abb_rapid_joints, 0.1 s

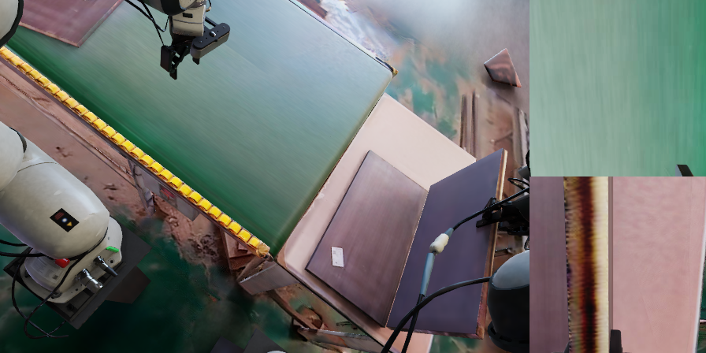R joints -3 17 -19 -96 3 113 -23, 601 -531 269, 0 -4 -100, -1 -100 4, 21. L joints -1 -8 13 -136 2 128 102, 470 401 213, 0 0 -100, -100 3 0, 89. Camera -4 1 800, 51 5 -86, 53 -80 27
T_ROB_R: MoveAbsJ [-2.9,17.3,-19.5,-96.2,3.5,113.1,-23.2], vmax, fine, tool0;
T_ROB_R: g_MoveTo 21.0;
T_ROB_L: MoveAbsJ [-1.2,-8.1,13.1,-136.0,2.4,128.3,101.5], vmax, fine, tool0;
T_ROB_L: g_MoveTo 89.2;

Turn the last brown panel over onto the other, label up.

T_ROB_R: MoveAbsJ [-3.0,18.0,-19.4,-97.2,3.6,114.8,-23.1], vmax, fine, tool0;
T_ROB_R: g_MoveTo 0.3;
